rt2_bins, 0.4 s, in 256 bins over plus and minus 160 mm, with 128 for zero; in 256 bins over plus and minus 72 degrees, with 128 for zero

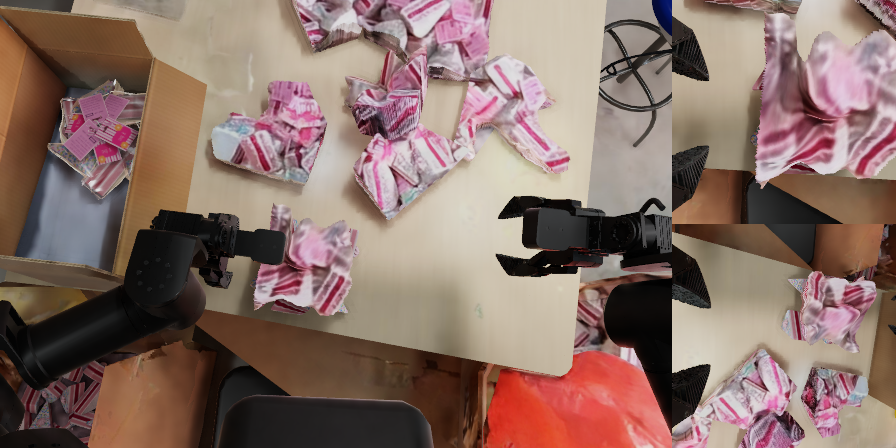R 379 -240 343, 14 47 -87, 99 0 16, 54. L 343 193 180, 6 -7 -100, -100 5 -6, 61. Camera 166 -7 1273, 22 2 -98, 8 -100 0

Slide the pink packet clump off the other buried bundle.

0 128 128 128 128 128 128 109 128 126 116 129 128 127 91
